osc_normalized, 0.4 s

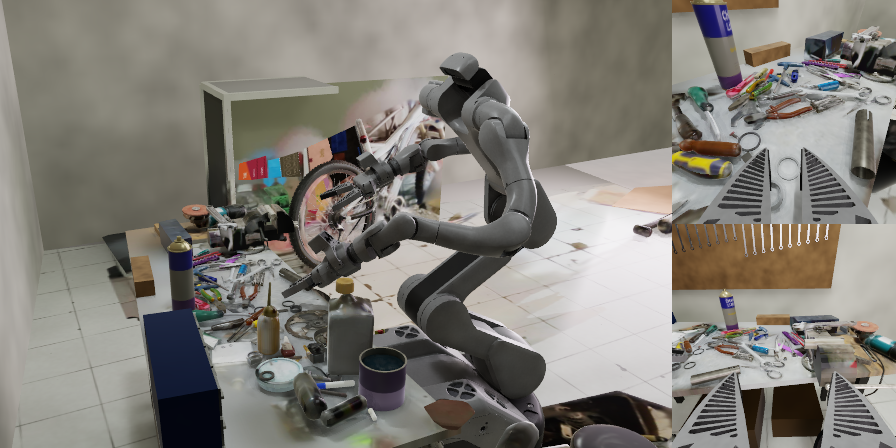R 335 -265 180, 92 -2 -38, -2 -100 0, 119. L 576 84 52, 57 -56 -60, -70 -71 0, 40. Camera 1030 1679 855, -33 -88 -34, -94 35 0

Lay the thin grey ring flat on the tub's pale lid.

[0.000, 0.000, 0.000, 0.000, 0.000, 0.000, -0.98, -0.006, -0.042, -0.043, 0.017, 0.020, -0.028, 0.31]
